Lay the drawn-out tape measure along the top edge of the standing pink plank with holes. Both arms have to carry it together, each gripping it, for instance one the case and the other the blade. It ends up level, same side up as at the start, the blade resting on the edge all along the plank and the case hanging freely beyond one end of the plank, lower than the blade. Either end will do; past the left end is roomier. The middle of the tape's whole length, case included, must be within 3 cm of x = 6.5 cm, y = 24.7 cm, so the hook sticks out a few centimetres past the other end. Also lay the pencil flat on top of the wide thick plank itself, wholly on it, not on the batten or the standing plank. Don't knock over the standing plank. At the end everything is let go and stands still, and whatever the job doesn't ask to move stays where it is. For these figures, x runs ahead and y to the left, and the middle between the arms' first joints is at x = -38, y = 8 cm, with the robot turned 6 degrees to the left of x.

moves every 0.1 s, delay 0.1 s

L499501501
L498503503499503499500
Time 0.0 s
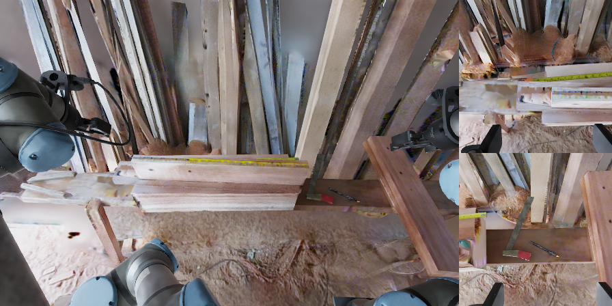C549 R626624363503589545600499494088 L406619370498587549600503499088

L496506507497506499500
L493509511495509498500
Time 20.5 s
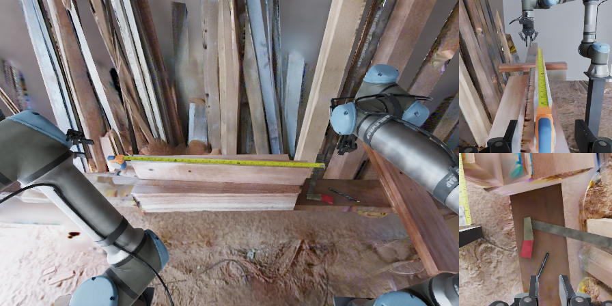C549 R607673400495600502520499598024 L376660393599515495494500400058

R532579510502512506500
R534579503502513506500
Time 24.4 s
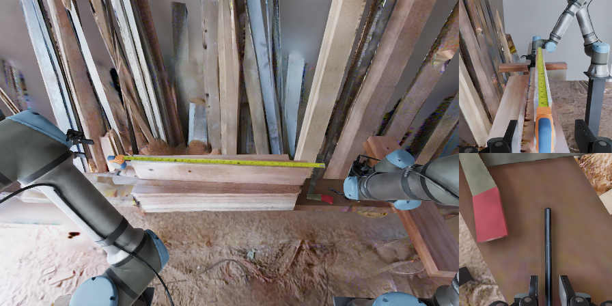C549 R634734391480597514553498585024 L376660393599515495494500400058

R500502500
hold
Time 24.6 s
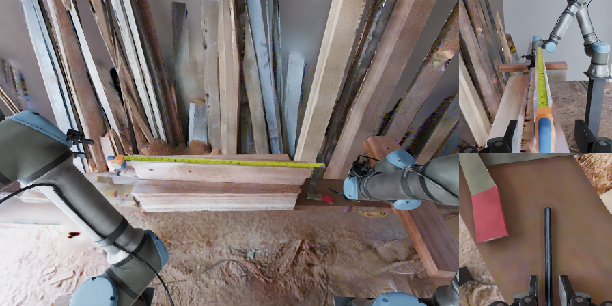C549 R634734391480597514553498585024 L376660393599515495494500400058

R500502500
hold
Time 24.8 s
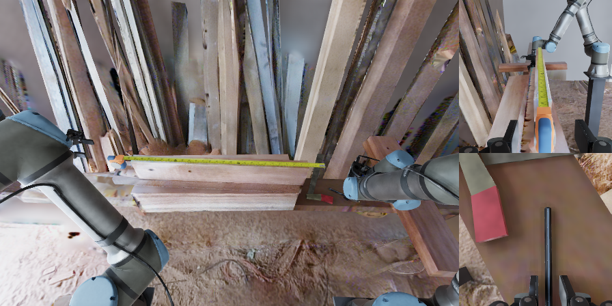C549 R634734391480597514553498585024 L376660393599515495494500400058

R500502500
hold
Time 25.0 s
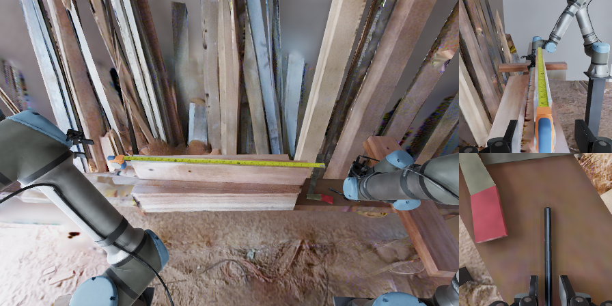C549 R634735391480597514553498585024 L376660393599515495494500400058

R500502499
R500500500
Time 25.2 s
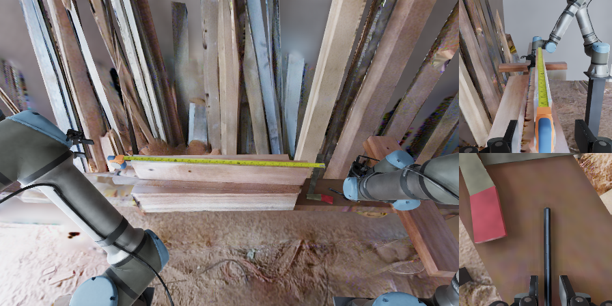C549 R634735391480597514553498585024 L376660393599515495494500400058

hold
R500499500
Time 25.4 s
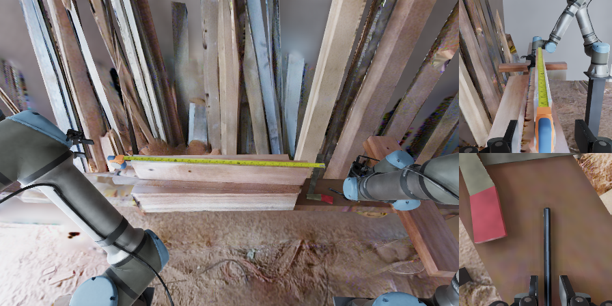C549 R634735391480597514553498585024 L376660393599515495494500400058

R500498500
R500497500
